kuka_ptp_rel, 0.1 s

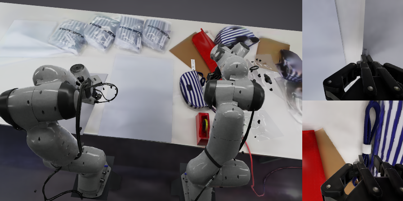R joints 4 40 -21 -92 31 116 -52, 638 -392 76, -11 29 -95, -33 89 31, 32. L joints -2 4 13 -151 -2 155 19, 415 388 67, -1 0 -100, 13 99 0, 8. Camera -105 -14 1126, 47 2 -88, 9 -100 2

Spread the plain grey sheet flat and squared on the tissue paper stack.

L: PTP_REL {A1 0.08, A2 1.67, A3 -0.49, A4 0.02, A5 -1.01, A6 1.66, A7 0.58}
L: GRIP(0.0)
